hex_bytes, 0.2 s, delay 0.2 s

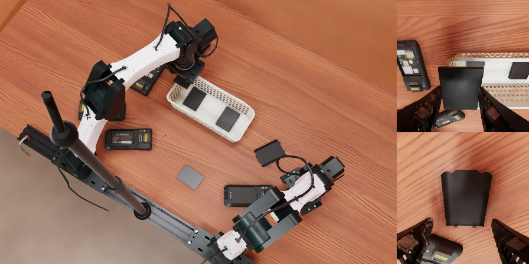R 308 1360 202, 1 100 1, 48 1 -88, 78. L -34 1265 560, 3 100 2, 84 -1 -55, 52. Camera 1394, 0 96 28, 100 0 0

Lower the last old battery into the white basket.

7FA7FE8078008008002F37D48A48BC80F7EA80C87B
